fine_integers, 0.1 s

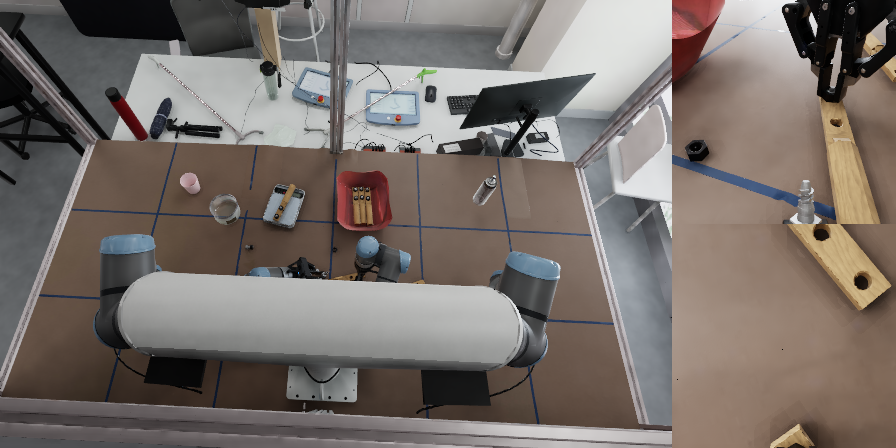R 353 -137 33, 0 0 -100, -95 32 0, 19. L 340 31 19, 25 -75 -62, -95 -32 0, 21. Camera -155 -25 1609, 42 0 -91, 4 -100 2
35255,-13677,3325,18310,-25527,-1,1892,34032,3055,1929,19823,-14192,9646,2066

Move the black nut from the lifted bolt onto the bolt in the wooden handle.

35428,-13704,3325,10998,-29422,-1,0,34007,3033,1921,19824,-14191,9644,0
